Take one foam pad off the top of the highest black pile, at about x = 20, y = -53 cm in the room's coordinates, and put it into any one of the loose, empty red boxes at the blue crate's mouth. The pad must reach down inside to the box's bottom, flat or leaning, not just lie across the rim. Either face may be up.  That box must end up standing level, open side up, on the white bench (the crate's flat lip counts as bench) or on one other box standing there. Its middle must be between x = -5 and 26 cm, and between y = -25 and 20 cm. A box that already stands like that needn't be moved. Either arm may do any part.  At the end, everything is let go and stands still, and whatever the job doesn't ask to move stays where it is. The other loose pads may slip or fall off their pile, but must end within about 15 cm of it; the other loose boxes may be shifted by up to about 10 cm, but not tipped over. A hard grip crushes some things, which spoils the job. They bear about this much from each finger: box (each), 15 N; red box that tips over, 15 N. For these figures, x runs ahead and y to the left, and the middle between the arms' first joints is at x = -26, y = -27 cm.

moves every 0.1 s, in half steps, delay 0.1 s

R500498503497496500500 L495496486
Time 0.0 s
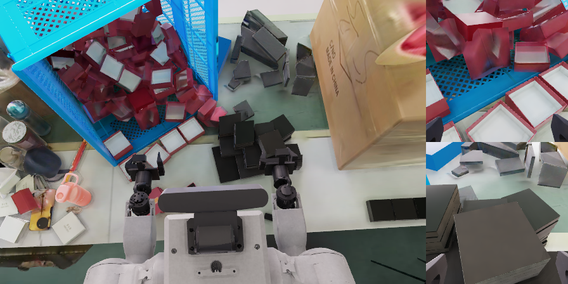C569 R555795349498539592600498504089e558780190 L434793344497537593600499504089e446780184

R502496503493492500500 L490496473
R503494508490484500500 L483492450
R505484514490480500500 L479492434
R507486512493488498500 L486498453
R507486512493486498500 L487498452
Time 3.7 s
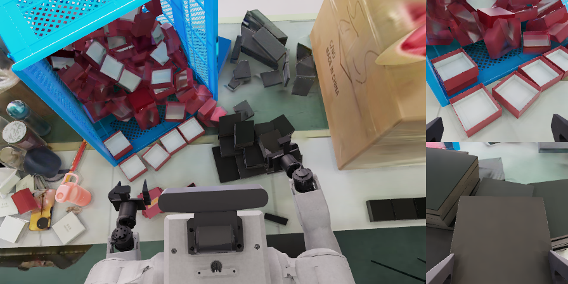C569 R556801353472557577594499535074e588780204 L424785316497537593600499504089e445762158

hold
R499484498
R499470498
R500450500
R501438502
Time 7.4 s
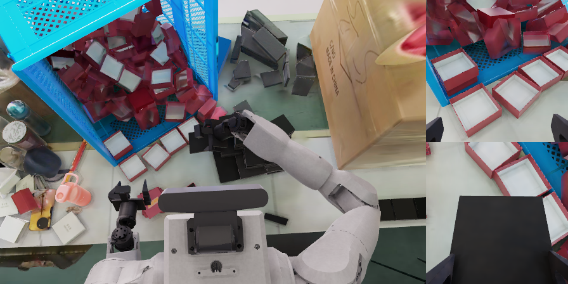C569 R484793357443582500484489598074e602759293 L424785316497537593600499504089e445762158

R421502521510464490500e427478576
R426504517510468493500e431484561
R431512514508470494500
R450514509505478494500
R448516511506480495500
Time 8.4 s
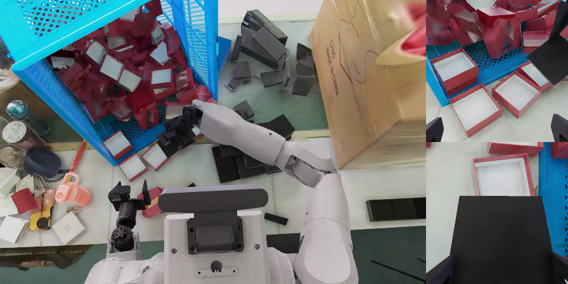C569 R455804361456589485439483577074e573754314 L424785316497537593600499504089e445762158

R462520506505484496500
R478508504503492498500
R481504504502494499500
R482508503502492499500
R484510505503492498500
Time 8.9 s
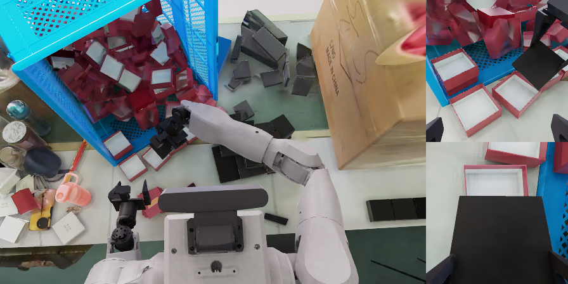C569 R449809362459590483432482572074e564753316 L424785316497537593600499504089e445762158

R483508500503494500500
R484506499503494500500
R488508501
R488508504502496499500
R485504503502494499500
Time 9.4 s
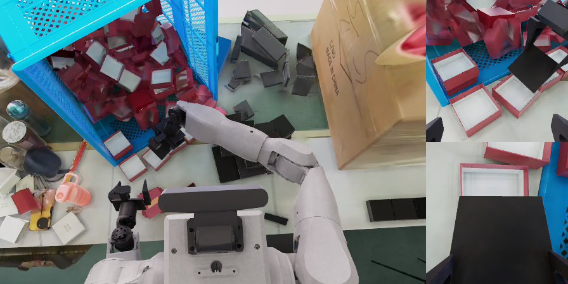C569 R446811362460590482429482568074e561753317 L424785316497537593600499504089e445762158

R490500503
R494496502
hold
hold
hold
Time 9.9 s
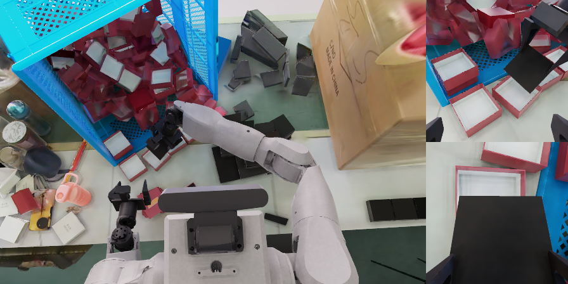C569 R444811362461590483428481567074e559753317 L424785316497537593600499504089e445762158

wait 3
R498508494
R497514490502502499500
R496524488505502496500
R496528488505502494500
R498524484504502495500
R495514484
R499510486498500497500
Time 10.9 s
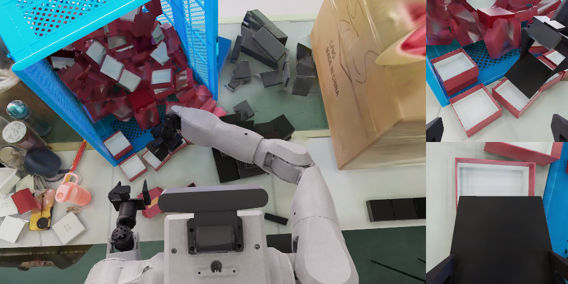C569 R444816361464592487428481567074e557753316 L424785316497537593600499504089e445762158

R502508486495500494500
R499512488489500488500
R491514492487500485500
R481516494488500487500
R477514492489500488500
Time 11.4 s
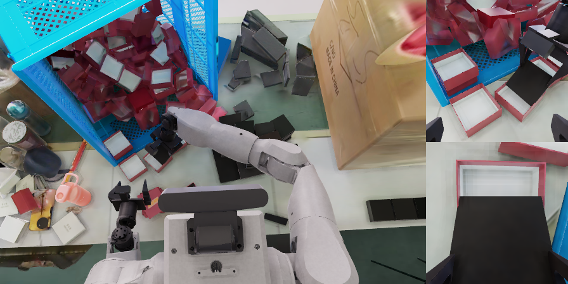C569 R444820358473594480427494568074e553753317 L424785316497537593600499504089e445762158

R482510493492500493500
R486508491
R487508489
R492512489
R494512492
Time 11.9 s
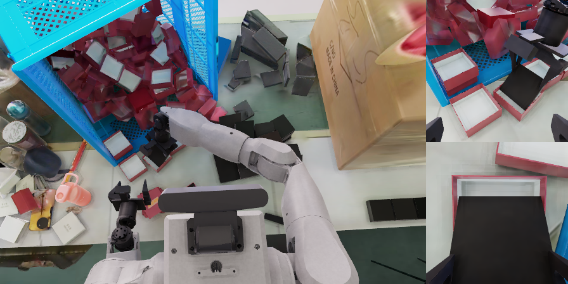C569 R441822357477594477426498568074e546753317 L424785316497537593600499504089e445762158

R492512489
R488510484
R487512482
R492510489
R497506492
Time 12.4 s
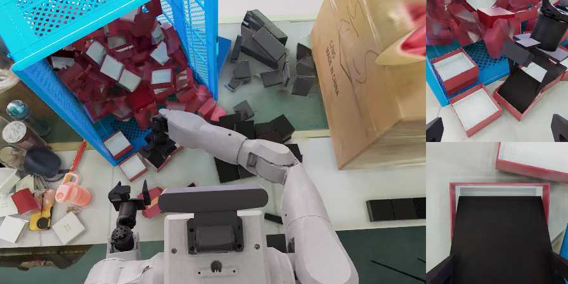C569 R439823355477594476426498567074e545753316 L424785316497537593600499504089e445762158

R499504496
R500504497
R499502496
R500504497
R499502496
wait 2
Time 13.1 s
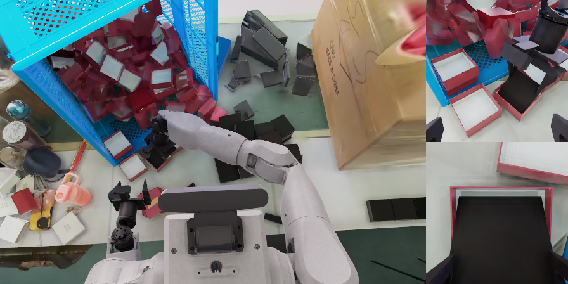C569 R439824355477594476426499568074e545754316 L424785316497537593600499504089e445762158

hold
hold
R500500500500500500516
R500500500500500500516
R500500500500500500510
hold
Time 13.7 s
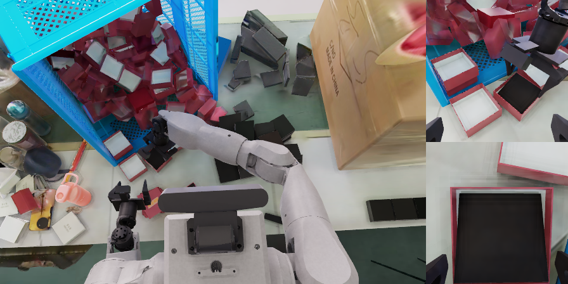C569 R439824355477594476426499568089e545754316 L424785316497537593600499504089e445762158

hold
hold
R500476500
R502452499
R507424492
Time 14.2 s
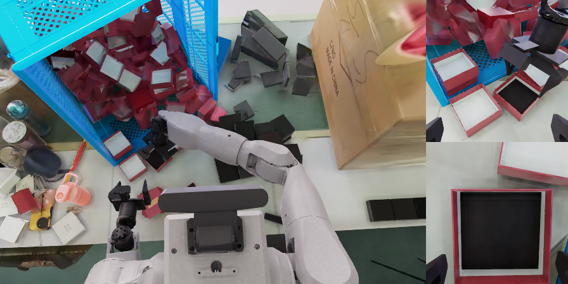C569 R439821353477594476426500568089e547753317 L424785316497537593600499504089e445762158

R512406499
R516416501
R516436498
R509468496
R505490496
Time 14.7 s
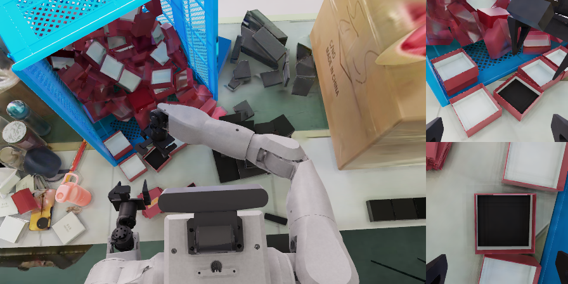C569 R441804352476594477426498568089e552749320 L424785316497537593600499504089e445762158

hold
hold
hold
hold
hold
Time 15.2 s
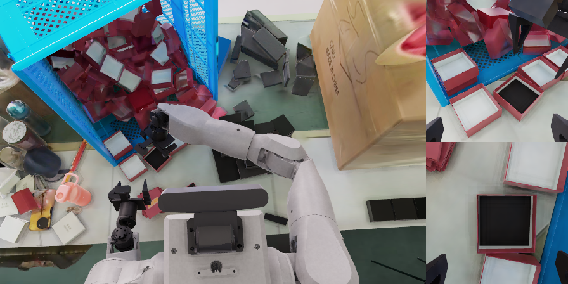C569 R441804352476594477426498568089e553749320 L424785316497537593600499504089e445762158

hold
hold
hold
hold
hold
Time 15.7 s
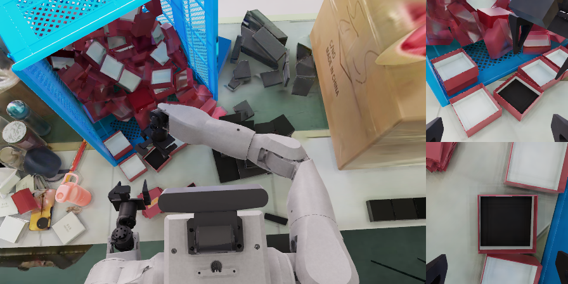C569 R441804352476594477426498568089e553749320 L424785316497537593600499504089e445762158

hold
hold
hold
hold
hold
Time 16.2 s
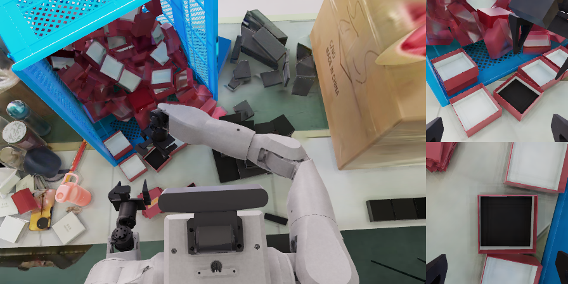C569 R441804352476594477426498568089e553749320 L424785316497537593600499504089e445762158

done
